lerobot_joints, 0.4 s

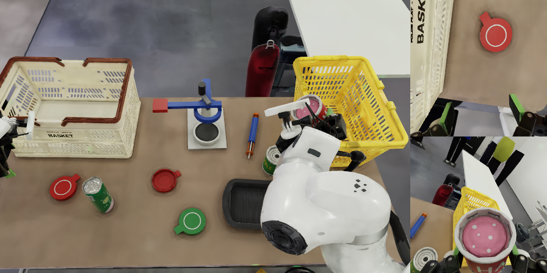R joints 24 -44 18 -159 -75 126 71, 412 -271 325, 86 -42 -28, -16 -74 65, 68. L joints -12 -21 24 -145 11 126 76, 411 509 132, -1 0 -100, -94 -34 0, 88. Camera -10 -4 864, 57 -2 -82, -2 -100 2
{"right_j1.pos": 23.8, "right_j2.pos": -44.5, "right_j3.pos": 18.5, "right_j4.pos": -159.5, "right_j5.pos": -74.7, "right_j6.pos": 125.6, "right_j7.pos": 70.9, "right_grip.pos": 77, "left_j1.pos": -11.6, "left_j2.pos": -20.7, "left_j3.pos": 24.4, "left_j4.pos": -145.2, "left_j5.pos": 10.8, "left_j6.pos": 126.5, "left_j7.pos": 76.1, "left_grip.pos": 100}

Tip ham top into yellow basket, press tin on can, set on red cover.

{"right_j1.pos": 26.9, "right_j2.pos": -38.8, "right_j3.pos": 27.3, "right_j4.pos": -155.8, "right_j5.pos": -70.4, "right_j6.pos": 129.2, "right_j7.pos": 85.3, "right_grip.pos": 31, "left_j1.pos": -11.6, "left_j2.pos": -20.7, "left_j3.pos": 24.4, "left_j4.pos": -145.2, "left_j5.pos": 10.8, "left_j6.pos": 126.5, "left_j7.pos": 76.1, "left_grip.pos": 100}
